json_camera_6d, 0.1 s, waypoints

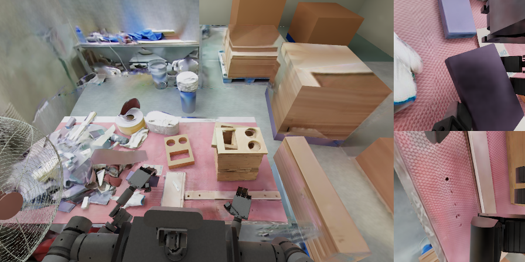R 250 443 1092, 6 47 88, -78 57 -26, 103, tips -60 -37 150, -92 -155 147, -67 -173 144, -6 -90 64. L -320 343 1199, 8 68 73, -1 -73 68, 58, tips -56 82 129, -78 163 130, -45 167 129, -11 105 32. Camera 1216, 1 -67 -74
{"right": {"position": [0.250, 0.443, 1.092], "rotation": [0.621, 0.672, -0.403, -0.782, 0.568, -0.256], "gripper": 0.103, "thumb": [-0.060, -0.037, 0.150], "index": [-0.092, -0.155, 0.147], "middle": [-0.067, -0.173, 0.144], "ring": [-0.006, -0.090, 0.064]}, "left": {"position": [-0.320, 0.343, 1.199], "rotation": [-0.997, 0.061, 0.051, -0.010, -0.732, 0.681], "gripper": 0.058, "thumb": [-0.056, 0.082, 0.129], "index": [-0.078, 0.163, 0.130], "middle": [-0.045, 0.167, 0.129], "ring": [-0.011, 0.105, 0.032]}}

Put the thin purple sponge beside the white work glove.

{"right": {"position": [0.252, 0.443, 1.092], "rotation": [0.621, 0.674, -0.402, -0.782, 0.567, -0.258], "gripper": 0.105, "thumb": [-0.060, -0.038, 0.150], "index": [-0.092, -0.154, 0.147], "middle": [-0.066, -0.171, 0.144], "ring": [-0.006, -0.090, 0.064]}, "left": {"position": [-0.326, 0.344, 1.200], "rotation": [-0.997, 0.059, 0.044, -0.013, -0.732, 0.682], "gripper": 0.055, "thumb": [-0.056, 0.082, 0.128], "index": [-0.078, 0.163, 0.130], "middle": [-0.045, 0.167, 0.129], "ring": [-0.011, 0.105, 0.032]}}
